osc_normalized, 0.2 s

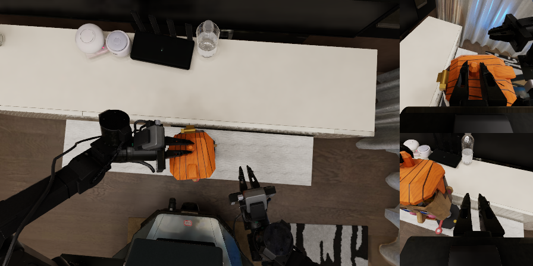R 330 -145 262, 91 25 -34, 27 -96 1, 11. L 375 -8 273, 9 -96 -25, -96 -15 23, 18. Camera 384 -34 870, 5 1 -100, 8 -100 -1

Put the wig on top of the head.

[0.000, 0.000, 0.000, 0.000, 0.000, 0.000, 0.78, -0.025, -0.003, -0.030, 0.021, -0.138, -0.001, 1.00]
